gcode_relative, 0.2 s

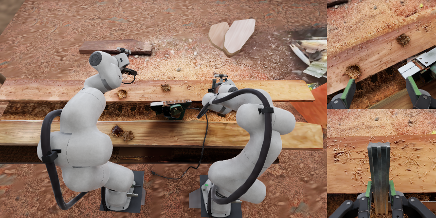R 669 -304 123, 60 9 -79, 11 -99 -3, 29. L 602 285 355, 49 -23 -84, -31 -95 8, 85. Camera -125 41 1246, 48 1 -88, 6 -100 1

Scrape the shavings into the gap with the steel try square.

T1 G91 G1 X5.6 Y15.7 Z23.8 A2.3 B-2.3 C7.4 S0.0
T2 G91 G1 X13.6 Y-26.2 Z-2.6 A-1.8 B-1.7 C-5.2 S85.3
